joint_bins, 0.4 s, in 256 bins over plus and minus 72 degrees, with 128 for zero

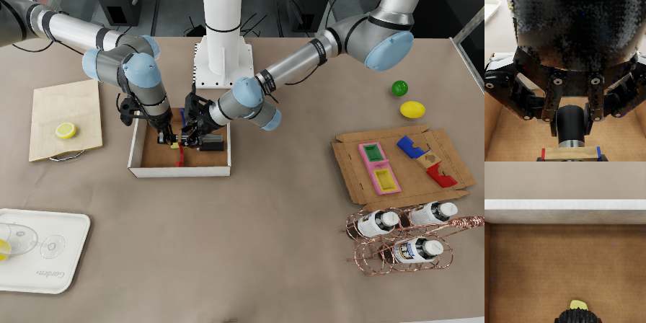R joints 32 -64 103 -89 109 157, 407 -196 68, 0 1 -100, -100 2 0, 35. L joints -26 -143 -61 -156 -115 2, 410 -145 78, -2 -70 -71, -100 2 0, 53. Camera 855 -9 799, -43 7 -90, 6 100 5

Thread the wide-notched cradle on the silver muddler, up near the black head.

128 128 128 128 128 128 0 128 128 128 128 128 128 40
